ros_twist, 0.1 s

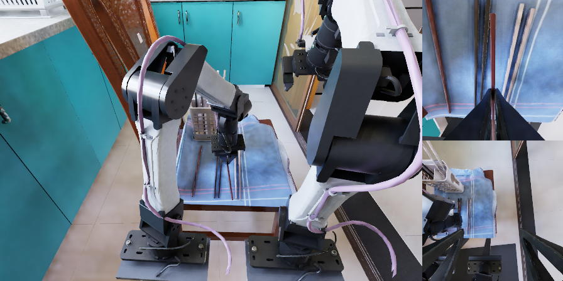R 279 -191 323, 49 0 -87, 1 -100 1, 90. L 289 3 55, 10 1 -99, 11 -99 0, 5. Camera -240 1 556, 78 8 -62, 7 -100 -4

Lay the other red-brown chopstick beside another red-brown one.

right_twist: {linear: {x: 0.000, y: 0.000, z: 0.000}, angular: {x: 0.00, y: 0.00, z: 0.00}}
right_gripper: {position: 0.090}
left_twist: {linear: {x: 0.003, y: -0.002, z: 0.002}, angular: {x: 0.00, y: 0.00, z: 0.00}}
left_gripper: {position: 0.000}
